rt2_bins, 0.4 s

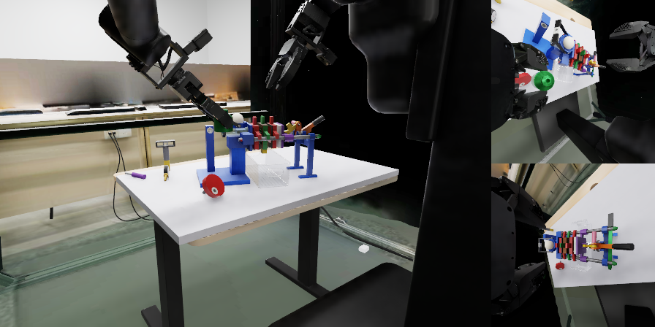R 368 56 266, 19 47 -86, -93 36 0, 82. L 293 265 195, -16 -70 -70, -98 22 0, 49. Camera -407 690 313, 79 -55 -26, -57 -82 0

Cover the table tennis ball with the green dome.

0 128 128 128 128 128 128 1 150 105 147 128 129 118 235
